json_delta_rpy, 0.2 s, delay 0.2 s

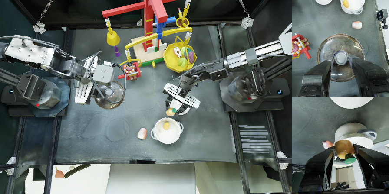R -101 -116 99, -38 27 -89, -57 -82 -1, 32. L -59 131 261, -9 -47 -88, -98 18 1, 25. Camera -257 -3 828, 29 0 -96, -2 -100 0

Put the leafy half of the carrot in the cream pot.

{"right": {"position": {"x": -7.1, "y": -0.4, "z": 3.6}, "rotation": {"roll": 0.0, "pitch": -0.7, "yaw": 8.3}, "grip": 0.00}, "left": {"grip": 0.00}}
